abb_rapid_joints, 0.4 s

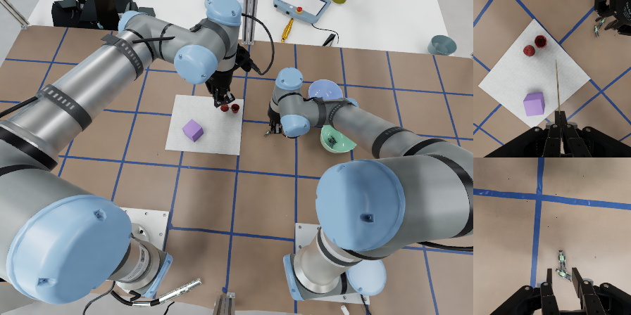R joints 101 -70 111 -132 -90 95, 506 -135 44, -1 0 -100, -99 -12 1, 31. L joints -110 -102 -88 -86 94 24, 477 81 241, -10 10 -99, -70 -72 -1, 2. Camera 60 -9 883, 33 2 -94, 8 -100 1
T_ROB_R: MoveAbsJ [101.3,-70.1,111.3,-131.8,-90.3,94.7], vmax, fine, tool0;
T_ROB_R: g_MoveTo 30.6;
T_ROB_L: MoveAbsJ [-109.7,-102.4,-87.9,-86.3,93.9,24.3], vmax, fine, tool0;
T_ROB_L: g_MoveTo 2.1;

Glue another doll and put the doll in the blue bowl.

T_ROB_R: MoveAbsJ [101.6,-70.2,111.8,-132.2,-90.2,95.6], vmax, fine, tool0;
T_ROB_R: g_MoveTo 30.2;
T_ROB_L: g_MoveTo 0.0;
